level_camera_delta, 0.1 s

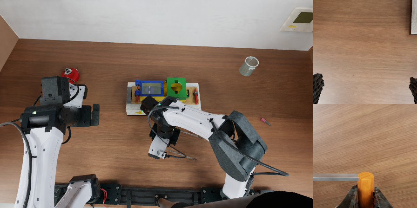R 49 790 223, 1 98 -18, -93 7 35, 14. L -235 632 276, 0 91 42, 100 0 -1, 89. Camera 836, 2 89 45, 100 -2 0

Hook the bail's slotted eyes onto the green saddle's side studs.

R495485506503500504486 L500500500500500500500
